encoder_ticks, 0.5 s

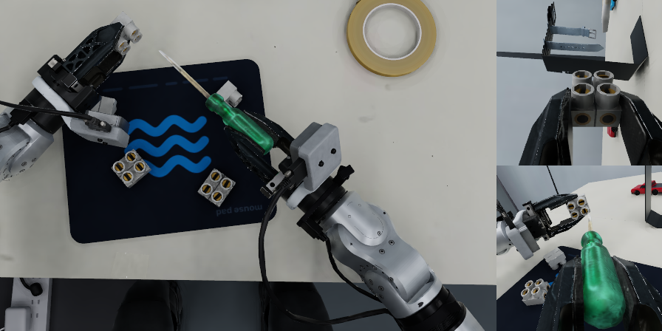R joints -8 -35 27 -26 46 9 5, 274 -16 102, 69 72 -8, 67 -68 -30, 23. L joints -55 58 -77 34 23 -29 47, 378 121 96, 71 -70 5, 0 -7 -100, 32. Camera 143 4 728, 14 -4 -99, -1 -100 4
1960,1645,2354,1757,2571,2152,2105,23,1417,2713,1177,2431,2305,1722,2582,32

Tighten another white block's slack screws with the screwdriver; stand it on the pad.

1910,1657,2412,1779,2412,2131,2076,0,1417,2706,1177,2448,2309,1713,2601,0
